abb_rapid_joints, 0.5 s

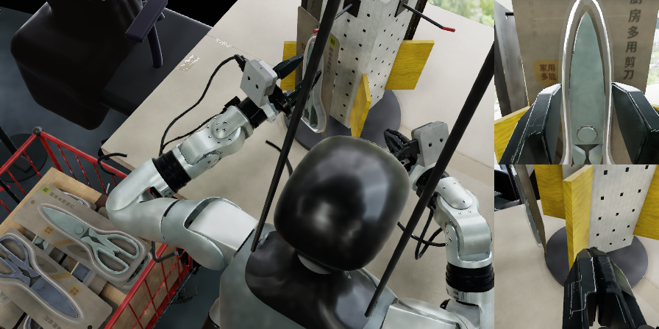R joints -39 -27 9 -29 41 55 16, 322 9 170, 54 82 -18, 83 -55 -1, 0. L joints 1 62 11 -36 -64 1 7, 315 170 252, 89 -37 27, -38 -92 0, 37. Camera -213 -34 870, 44 27 -86, 52 -86 0
T_ROB_R: MoveAbsJ [-39.4,-27.5,9.1,-29.3,41.3,54.8,16.0], vmax, fine, tool0;
T_ROB_R: g_MoveTo 0.0;
T_ROB_L: MoveAbsJ [0.5,62.1,11.5,-35.6,-64.5,0.9,6.6], vmax, fine, tool0;
T_ROB_L: g_MoveTo 36.8;

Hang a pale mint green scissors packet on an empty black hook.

T_ROB_L: MoveAbsJ [-6.7,63.0,5.8,-36.2,-63.6,5.6,15.4], vmax, fine, tool0;
T_ROB_L: g_MoveTo 0.6;
